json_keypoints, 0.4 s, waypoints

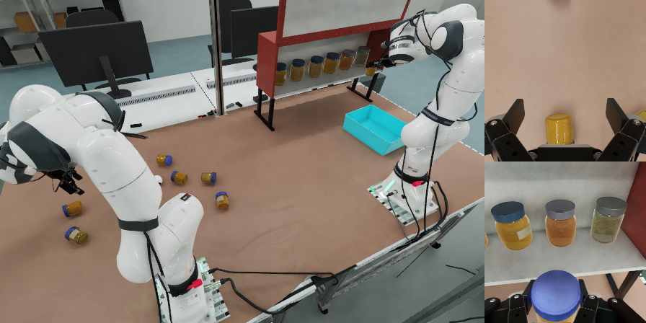R 612 -830 339, 83 -8 -55, -11 -99 -1, 56. L 512 799 147, 2 -31 -95, -100 -6 -1, 88. Camera -399 491 950, 66 -31 -69, -42 -91 1
{"right": {"points": [512.7, -819.5, 405.1, 616.3, -791.8, 339.2, 607.8, -867.5, 338.1]}, "left": {"points": [509.4, 836.3, 260.8, 458.4, 796.1, 146.3, 566.4, 802.7, 147.0]}}

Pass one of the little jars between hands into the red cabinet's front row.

{"right": {"points": [599.9, -940.7, 383.1, 706.7, -951.9, 326.6, 697.1, -986.3, 326.6]}, "left": {"points": [524.0, 881.9, 209.2, 471.8, 854.8, 91.6, 579.3, 862.7, 91.4]}}
